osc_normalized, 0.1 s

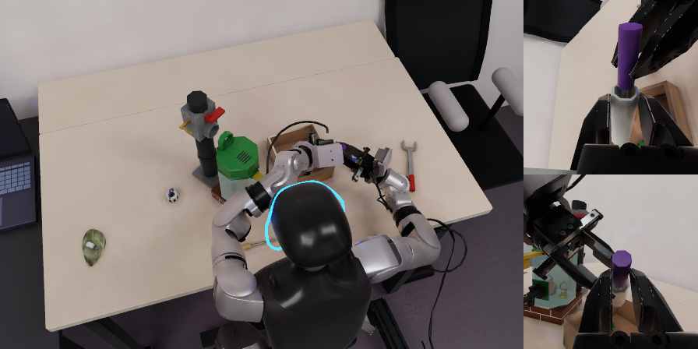R 317 -201 166, 64 68 35, 69 -71 12, 14. L 335 -175 155, 45 -72 -53, -72 5 -69, 25. Camera -237 159 1067, 50 -15 -85, -29 -96 0

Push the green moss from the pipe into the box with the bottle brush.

[-0.067, -0.052, 0.064, 0.003, -0.004, 0.001, 1.00, -0.003, -0.003, -0.001, 0.000, 0.000, 0.000, 1.00]
